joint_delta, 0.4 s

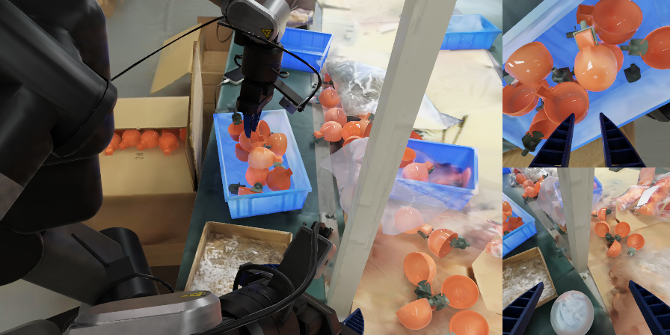R joints 47 -37 -46 -125 75 -59 33, 241 -405 259, 74 33 -59, 41 -91 0, 102. L joints -88 37 -96 -65 -75 -71 -82, 409 121 124, -15 0 -99, -77 -63 12, 29. Camera 14 -645 774, 34 66 -67, 89 -46 0

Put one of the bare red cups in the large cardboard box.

L517486496516496510511497
